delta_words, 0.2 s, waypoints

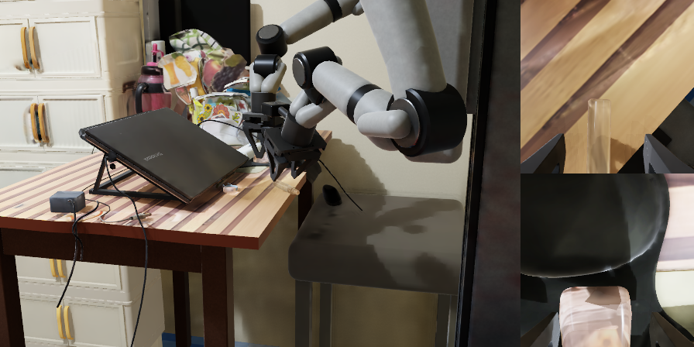R 5 277 1328, -1 100 -2, -36 -3 -93, 49. L 44 275 1106, -22 88 43, 88 0 47, 42. Camera 307, 0 24 97, 100 1 0

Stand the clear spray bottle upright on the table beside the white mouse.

R right 1 up 37 near 1 tipaway 1 open 1 L left 9 down 11 away 10 tipleft 1 close 1
